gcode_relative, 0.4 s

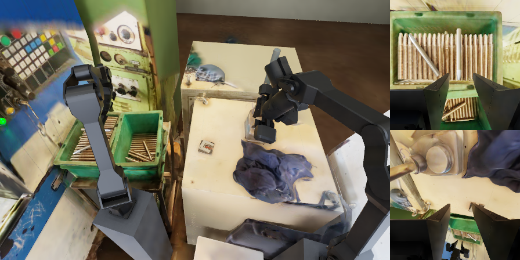R 345 -33 155, 25 35 -90, -95 -8 -30, 34. L 314 584 9, -9 36 -93, 97 25 1, 38. Camera -181 17 688, 62 19 -77, 29 -96 0

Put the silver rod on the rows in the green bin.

M2
